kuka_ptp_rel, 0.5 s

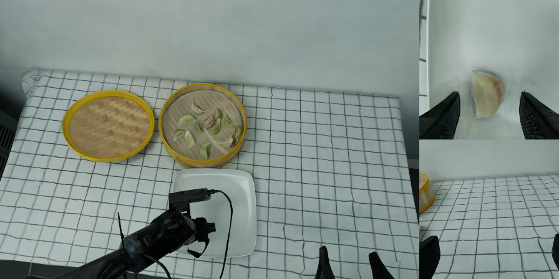R joints -1 -1 4 -1 17 4, 180 -288 155, 96 1 -26, 0 -100 -6, 99. L joints -48 100 -55 -2 44 -60, 204 63 42, 4 -3 -100, 20 -98 4, 49. Camera 169 0 773, 38 4 -93, 9 -100 -1

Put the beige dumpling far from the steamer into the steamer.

L: PTP_REL {A1 0.02, A2 1.42, A3 1.12, A4 -0.13, A5 -2.53, A6 0.15}
L: GRIP(49.8)
